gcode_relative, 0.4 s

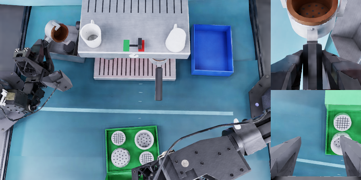R -218 -73 220, -13 -10 -99, -10 99 -9, 46. L 162 301 114, 98 -8 -16, -17 -25 -95, 20. Camera -173 -2 801, 27 1 -96, 2 -100 -1

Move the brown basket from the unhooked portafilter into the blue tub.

T1 G91 G1 X61.3 Y-62.7 Z8.9 A4.0 B0.8 C-10.9 S67.2
T2 G91 G1 X-95.6 Y-54.1 Z-3.0 A-7.9 B0.1 C-8.5 S0.0
